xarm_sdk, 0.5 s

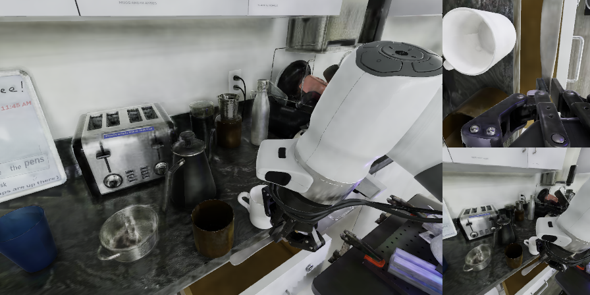R 232 399 76, 28 0 -96, -96 0 -28, 11. Camera 45 633 434, 75 -44 -49, -52 -85 -3
arm.set_servo_cartesian([231.8, 399.2, 75.6, -163.7, 0.1, -90.2])
arm.set_gripper_position(111)

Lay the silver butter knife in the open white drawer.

arm.set_servo_cartesian([240.1, 416.0, 8.7, -164.5, 0.2, -90.4])
arm.set_gripper_position(0)
